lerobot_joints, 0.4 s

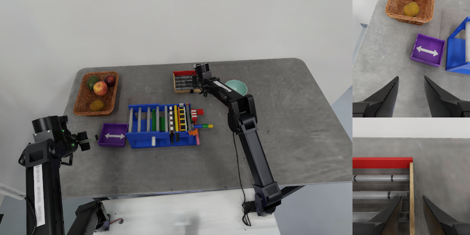R joints 14 150 127 -16 9 10, 669 -166 40, 76 -2 -65, -2 -100 1, 30. L joints 14 51 60 -61 6 3, 233 349 226, 58 8 -81, 16 -99 2, 35. Camera -134 23 865, 57 -4 -82, -8 -100 -1
{"right_j1.pos": 13.8, "right_j2.pos": 149.9, "right_j3.pos": 126.7, "right_j4.pos": -16.2, "right_j5.pos": 9.3, "right_j6.pos": 10.1, "right_grip.pos": 35, "left_j1.pos": 14.1, "left_j2.pos": 51.1, "left_j3.pos": 59.7, "left_j4.pos": -60.7, "left_j5.pos": 6.3, "left_j6.pos": 2.9, "left_grip.pos": 40}

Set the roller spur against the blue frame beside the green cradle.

{"right_j1.pos": 13.7, "right_j2.pos": 150.5, "right_j3.pos": 127.5, "right_j4.pos": -16.5, "right_j5.pos": 8.6, "right_j6.pos": 10.0, "right_grip.pos": 34, "left_j1.pos": 14.1, "left_j2.pos": 51.1, "left_j3.pos": 59.7, "left_j4.pos": -60.7, "left_j5.pos": 6.3, "left_j6.pos": 2.9, "left_grip.pos": 39}
